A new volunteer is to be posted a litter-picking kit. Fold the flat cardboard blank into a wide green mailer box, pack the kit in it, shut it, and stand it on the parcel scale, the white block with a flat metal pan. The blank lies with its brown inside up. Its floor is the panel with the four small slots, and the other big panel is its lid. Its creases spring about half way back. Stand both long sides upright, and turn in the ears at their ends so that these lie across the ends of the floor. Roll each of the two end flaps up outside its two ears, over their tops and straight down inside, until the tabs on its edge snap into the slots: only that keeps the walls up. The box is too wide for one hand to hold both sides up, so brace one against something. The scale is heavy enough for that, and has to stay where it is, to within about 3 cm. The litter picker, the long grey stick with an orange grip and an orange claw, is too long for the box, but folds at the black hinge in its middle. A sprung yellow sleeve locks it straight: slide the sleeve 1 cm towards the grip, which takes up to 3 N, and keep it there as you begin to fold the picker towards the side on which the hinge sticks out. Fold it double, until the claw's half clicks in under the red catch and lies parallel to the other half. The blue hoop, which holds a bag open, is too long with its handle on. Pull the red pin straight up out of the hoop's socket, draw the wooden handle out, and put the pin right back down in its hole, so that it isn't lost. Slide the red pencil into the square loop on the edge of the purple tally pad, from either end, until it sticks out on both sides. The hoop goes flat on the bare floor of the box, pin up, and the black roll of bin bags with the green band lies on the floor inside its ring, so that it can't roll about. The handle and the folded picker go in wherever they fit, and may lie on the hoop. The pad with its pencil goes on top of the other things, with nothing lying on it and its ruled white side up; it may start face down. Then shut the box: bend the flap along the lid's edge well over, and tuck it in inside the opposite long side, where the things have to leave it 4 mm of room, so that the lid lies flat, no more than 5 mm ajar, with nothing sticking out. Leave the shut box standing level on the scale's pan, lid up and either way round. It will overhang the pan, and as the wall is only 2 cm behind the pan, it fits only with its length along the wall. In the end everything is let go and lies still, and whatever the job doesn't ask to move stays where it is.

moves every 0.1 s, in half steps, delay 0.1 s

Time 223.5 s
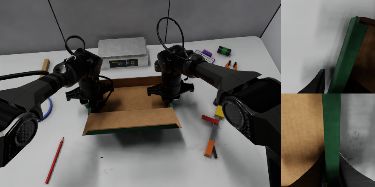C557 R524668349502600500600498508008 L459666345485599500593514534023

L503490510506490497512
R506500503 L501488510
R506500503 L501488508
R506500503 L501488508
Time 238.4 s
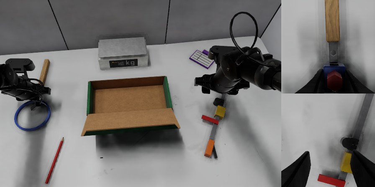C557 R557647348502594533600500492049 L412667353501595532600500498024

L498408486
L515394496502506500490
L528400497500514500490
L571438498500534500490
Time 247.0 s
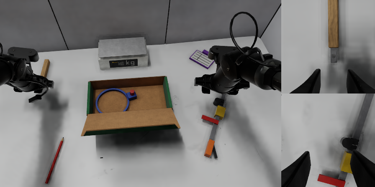C557 R557647348502594533600500492049 L413657355483593534598518500031

L486558533
L487530525
L490508517
L491498509
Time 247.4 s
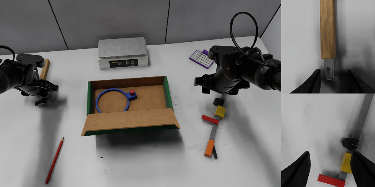C557 R557647348502594533600500492049 L413668358483593533598518499031

L491496507
L491496505
L491498505
L494498503
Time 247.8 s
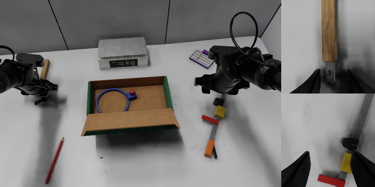C557 R557647348502594533600500492049 L412668359483593534598518500031

L496496504
L500498502
hold
hold
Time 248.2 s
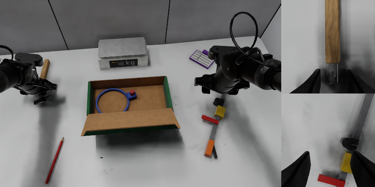C557 R557647348502594533600500492049 L412668360483593534598518501031

hold
L500498500500498500469
L500498500500498500469
L500498500500500500484
L498500500500500500490
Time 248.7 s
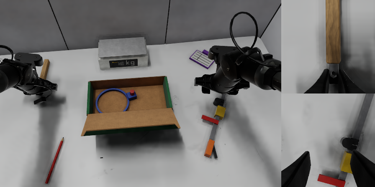C557 R557647348502594533600500492049 L412668360483593534598518501011

L498500500500500500490
L500500498500500500490
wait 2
L502456498
L502412496
L511400491500522500490
L522408486502544500490
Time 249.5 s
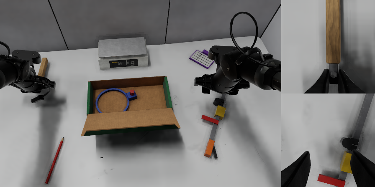C557 R557647348502594533600500492049 L411662359483593533598518500011

L532438481500572500490
L537460474500588500490
L540474468498598500490
L542478466500602500490
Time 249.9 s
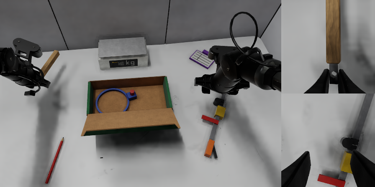C557 R557647348502594533600500492049 L415652358495593537593518469011

L546478469500602500490
L550478469500604500490
L555478474500600500490
L559478478502596498490
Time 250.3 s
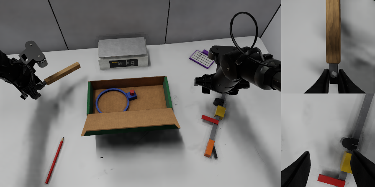C557 R557647348502594533600500492049 L421649353516593533561517422011

L584490487504568498490
L612500492504544498490
L634506505506526497490
L643510514506518497490
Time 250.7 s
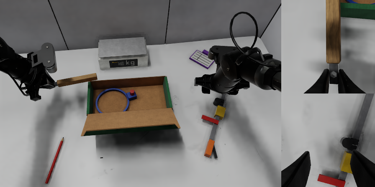C557 R557647348502594533600500492049 L434646351528592526521520404011

L641512520508514497490
L638512523508514497490
L636510523510514499490
L634510523510514499490
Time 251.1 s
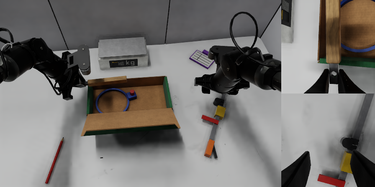C557 R557647348502594533600500492049 L454648354532591526512524404011

L635508521510514499490
L635508521510514499490
L589506514506508501490
L546502507
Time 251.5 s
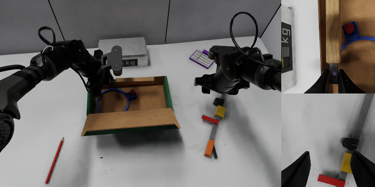C557 R557647348502594533600500492049 L478651358534590528501529404011

L514500504
L502498502
hold
hold
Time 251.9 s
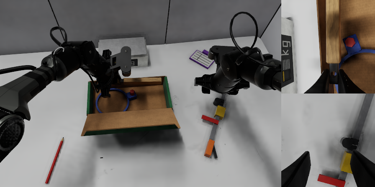C557 R557647348502594533600500492049 L482651359534590529500531405011

hold
L502510504500496498490
L501520508500492498490
L503540510500494498490
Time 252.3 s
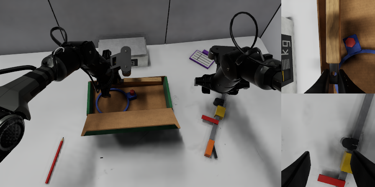C557 R557647348502594533600500492049 L482651359534590529501530405011

L505556509
L508562505
L510562501
L512552501
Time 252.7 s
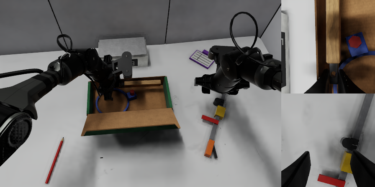C557 R557647348502594533600500492049 L482658360533590530504530405011

L516544500
L516526498
L515512496
L513510493
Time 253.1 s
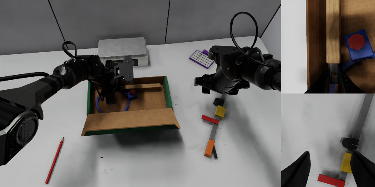C557 R557647348502594533600500492049 L483665361533589531505531405011

L511510493
L511510493
L509510493
L505510492
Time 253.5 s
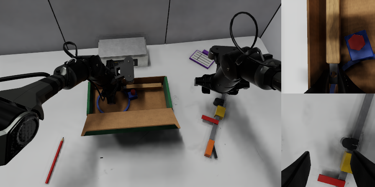C557 R557647348502594533600500492049 L484665362533589531505532405011

L503508492
L501508492
L501508494
R518516480487518505500 L501508494498500502514
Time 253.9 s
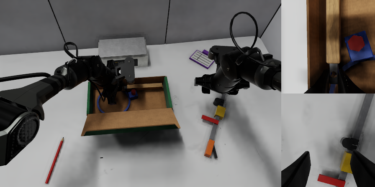C557 R557647348502594533600500492049 L484665362534589532504532405011

R539534458473538509500 L501506494498500502509
R553550439460554512500 L493472487494500501506
R558562426452560513500 L484434484492500501500
R539550442465542508500 L474404479492500501500
